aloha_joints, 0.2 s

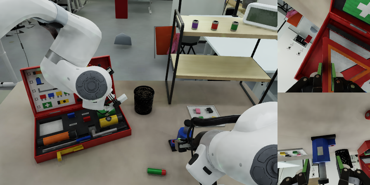R joints 30 -30 12 -170 -91 161 -58, 316 -162 76, 69 11 -71, -14 99 2, 62. L joints -3 -1 -29 -135 102 147 22, 562 154 151, 85 10 -51, -39 78 -50, 18. Camera -83 26 582, 79 -4 -61, -2 -100 3
[-0.048, -0.023, -0.499, -2.361, 1.772, 2.565, 0.384, 0.21, 0.520, -0.521, 0.213, -2.963, -1.582, 2.813, -1.012, 0.75]

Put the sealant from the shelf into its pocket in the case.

[-0.057, -0.008, -0.507, -2.374, 1.868, 2.534, 0.303, 0.00, 0.500, -0.544, 0.189, -2.976, -1.644, 2.840, -1.016, 0.75]
